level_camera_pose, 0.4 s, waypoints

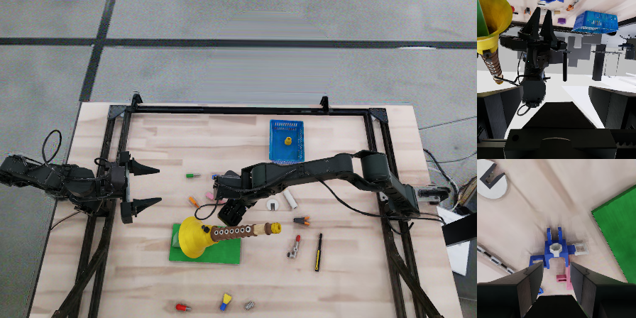R 2 987 307, -24 96 11, -59 -6 -80, 31. L -220 849 311, 97 20 16, -18 7 98, 79. Camera 1045, 0 91 42, 100 0 0
R501747327476596511441494420031 L445712328597520516482507598079

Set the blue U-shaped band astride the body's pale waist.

R504748323482597513445501416031
